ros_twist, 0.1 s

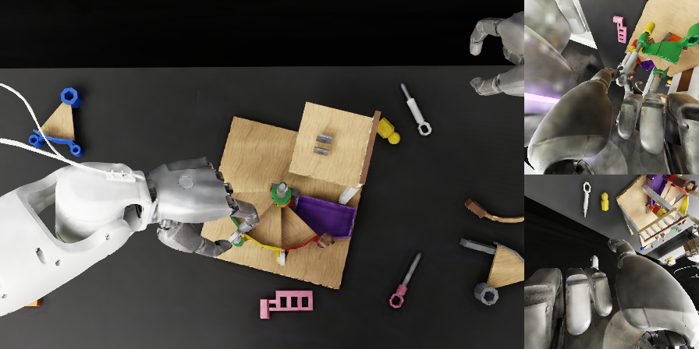R 583 -269 250, 1 26 -97, -100 6 0, 37, tips -51 -71 197, -48 -117 197, -26 -77 96, -8 -80 90, 10 -86 79. L 338 73 210, -32 -38 -87, 74 -67 2, 18, tips -45 82 192, -44 108 192, -25 79 99, -6 81 93, 14 87 84. Camera 260 33 1030, 20 0 -98, 2 -100 0

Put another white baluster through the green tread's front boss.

right_twist: {linear: {x: 0.000, y: 0.000, z: 0.000}, angular: {x: 0.00, y: 0.00, z: 0.00}}
right_gripper: {position: 0.039}
right_thumb: {thumb_x: 0.000, thumb_y: 0.000, thumb_z: 0.000}
right_index: {index_x: 0.000, index_y: 0.000, index_z: 0.000}
right_middle: {middle_x: 0.000, middle_y: 0.000, middle_z: 0.000}
right_ring: {ring_x: 0.000, ring_y: 0.000, ring_z: 0.000}
right_little: {little_x: 0.000, little_y: 0.000, little_z: 0.000}
left_twist: {linear: {x: 0.006, y: 0.000, z: -0.016}, angular: {x: 0.00, y: 0.00, z: 0.00}}
left_gripper: {position: 0.000}
left_thumb: {thumb_x: 0.000, thumb_y: 0.000, thumb_z: 0.000}
left_index: {index_x: 0.000, index_y: 0.000, index_z: 0.000}
left_middle: {middle_x: 0.000, middle_y: 0.000, middle_z: 0.000}
left_ring: {ring_x: 0.000, ring_y: 0.000, ring_z: 0.000}
left_little: {little_x: 0.000, little_y: 0.000, little_z: 0.000}
